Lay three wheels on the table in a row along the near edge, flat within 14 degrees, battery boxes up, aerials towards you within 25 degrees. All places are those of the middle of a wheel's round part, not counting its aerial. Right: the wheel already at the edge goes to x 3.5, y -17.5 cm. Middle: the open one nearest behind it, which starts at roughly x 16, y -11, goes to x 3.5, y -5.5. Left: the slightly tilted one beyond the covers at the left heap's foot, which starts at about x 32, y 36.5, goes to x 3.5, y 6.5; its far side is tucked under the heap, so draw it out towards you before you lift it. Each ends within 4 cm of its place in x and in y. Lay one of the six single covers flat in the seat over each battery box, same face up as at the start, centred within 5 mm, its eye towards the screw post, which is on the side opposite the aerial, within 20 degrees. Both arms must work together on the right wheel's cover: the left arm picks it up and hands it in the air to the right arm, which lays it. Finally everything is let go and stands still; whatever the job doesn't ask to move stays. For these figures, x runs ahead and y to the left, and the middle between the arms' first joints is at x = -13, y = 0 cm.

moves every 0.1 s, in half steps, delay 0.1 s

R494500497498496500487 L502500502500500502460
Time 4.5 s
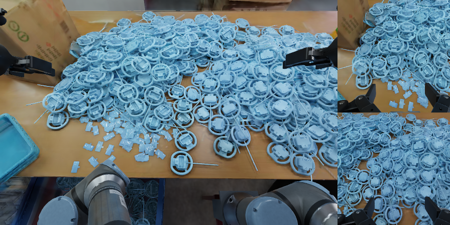C563 R590587330499586550600502499087 L408594328502589545600498499088

R487500492498492500487 L504500503498500502460
R456512472492476499487 L513512510495498507460
R426524455486460500490 L521524518490498511490
R390562431478440496500 L532558526487496516460
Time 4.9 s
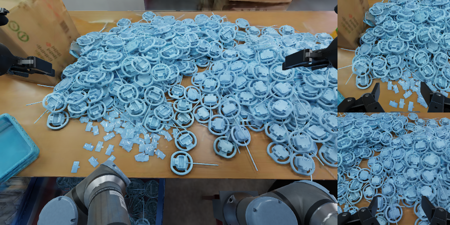C563 R588588329498587549600501503076 L409594329501589545600499499068

R362598414473424493500 L541592533484496522460
R344634401471412491500 L546624538482494525473
R336658392470406487500 L550648541481494527473
R330674389470402485500 L552662541479496529481
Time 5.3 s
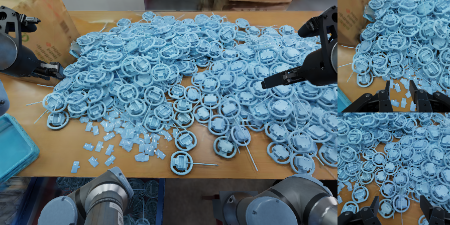C563 R573598320487592538595501531074 L413604332493592539600507501032

R329682384471400481500 L554670541479496529500
R329686384473400477500 L551674537481498527500
R331688385476400476500 L547676534484498526500
R331688385478400472500 L536676526487498520500
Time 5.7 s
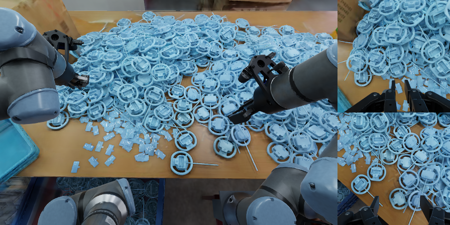C563 R552619307482596520575500566074 L419623337482594530598519501020

R331688385481400470500 L527676519491498517500
R334688387485402469500 L518676511494500511500
R338688388487404467500 L512676504497500506500
R362688404492418472500 L506676501
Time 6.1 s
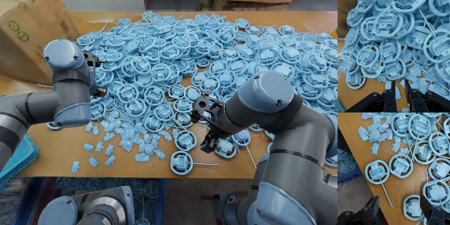C563 R531642294488599505542500591074 L423644340475593526597526501020

R386688418494430477500 L502676498
R422670443497452483500 L501658496
R451650464498468489500 L501640496
R475610480499482494500 L501602496
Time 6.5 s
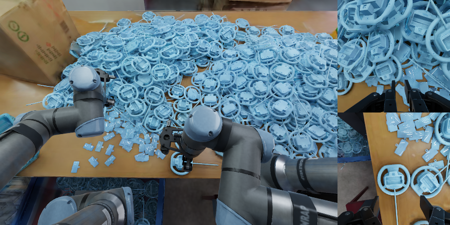C563 R517663284498600500513500599074 L423665341474593526596526501020

R489574490501492496500 L501570496
R497544495 L500540498
R498524498 L500522498
R500512498 L500512498
